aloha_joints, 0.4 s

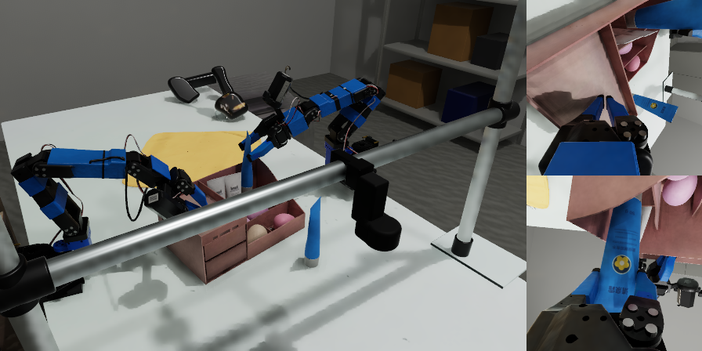R joints 14 -43 62 7 102, 34 -76 157, 15 89 -42, -99 10 -14, 38. L joints 5 -23 34 34 2, -55 60 115, -15 -69 -71, -15 -69 71, 6. Camera -674 271 554, 76 -41 -51, -47 -88 0
[0.081, -0.398, 0.592, 0.587, 0.041, 0.06, 0.241, -0.758, 1.080, 0.116, 1.780, 0.34]

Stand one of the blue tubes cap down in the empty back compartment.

[0.079, -0.384, 0.608, 0.602, 0.040, 0.05, 0.218, -0.393, 1.187, -0.333, 1.776, 0.00]
